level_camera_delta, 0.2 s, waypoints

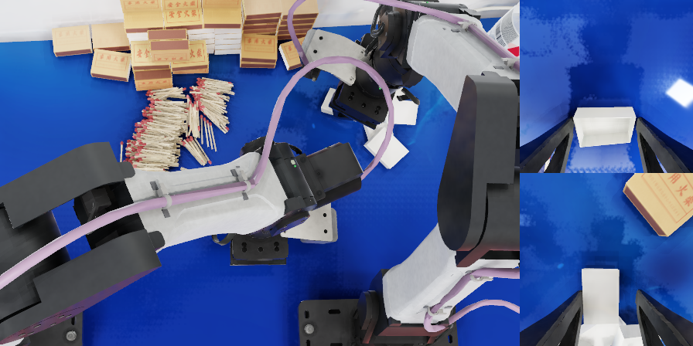R 204 826 318, -16 98 7, 38 0 92, 48. L 75 839 136, 0 100 0, 3 0 -100, 60. Camera 852, 10 97 24, 99 -10 0

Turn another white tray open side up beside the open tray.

R498505496499500500489 L500500500500500500501
